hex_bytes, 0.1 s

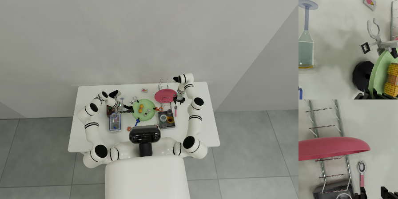R 215 1298 645, -1 100 -3, 100 0 -7, 33. L -150 1324 581, 55 84 5, 83 -55 8, 6. Camera 1438, -1 89 46, 100 1 0

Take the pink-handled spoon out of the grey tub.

7F780481A7FB8087FF819800800800800800800FFF
